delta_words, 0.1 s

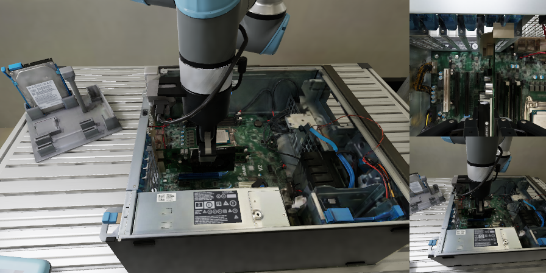R 5 379 308, 0 100 -1, -6 1 100, 21. Camera 485, 1 72 69, 100 -1 0

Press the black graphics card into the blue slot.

R left 1 down 5 near 1 tipleft 2 close 21
